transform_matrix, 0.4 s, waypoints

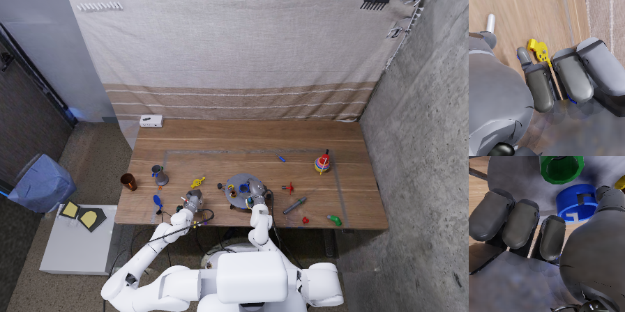R 506 -1 105, 29 41 -87, -82 58 0, 50, tips -54 -135 234, -54 -196 235, -22 -142 136, 2 -144 130, 17 -149 127. L 479 307 57, 52 69 -51, 80 -60 0, 29, tips -73 150 214, -70 186 215, -40 150 120, -16 154 117, 1 158 112. Camera -108 40 1402, 54 1 -84, -1 -100 -2
right matrix: -0.499 -0.818 0.287 0.506 -0.708 0.576 0.409 -0.001 -0.499 0.001 -0.866 0.105; gripper: 0.050; thumb: -0.054 -0.135 0.234; index: -0.054 -0.196 0.235; middle: -0.022 -0.142 0.136; ring: 0.002 -0.144 0.130; little: 0.017 -0.149 0.127
left matrix: 0.302 0.802 0.516 0.479 0.409 -0.598 0.689 0.307 0.861 0.003 -0.508 0.057; gripper: 0.029; thumb: -0.073 0.150 0.214; index: -0.070 0.186 0.215; middle: -0.040 0.150 0.120; ring: -0.016 0.154 0.117; little: 0.001 0.158 0.112

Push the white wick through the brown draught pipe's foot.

right matrix: -0.499 -0.818 0.286 0.505 -0.709 0.575 0.409 -0.001 -0.499 0.001 -0.866 0.105; gripper: 0.003
left matrix: 0.301 0.802 0.516 0.469 0.410 -0.598 0.689 0.293 0.861 0.004 -0.508 0.067; gripper: 0.032; thumb: -0.073 0.151 0.214
